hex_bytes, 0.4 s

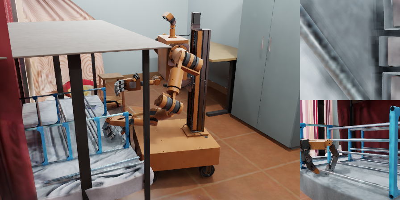R -180 748 2459, 23 -12 -97, 56 -80 23, 114, tips -130 -31 146, -226 -161 109, -204 -194 105, -174 -219 94. L -227 947 1871, 13 99 3, -84 13 -53, 38, tips -135 62 126, -134 107 125, -108 130 122, -86 158 114. Base. Camera 964, 0 34 94, 100 0 0

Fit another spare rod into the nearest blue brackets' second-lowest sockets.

80080080080080080000E8008008008008008008008008008008008007FB7E36C482980680C9B08027E381B79286A81D77E88C83D7AC85D815800800800
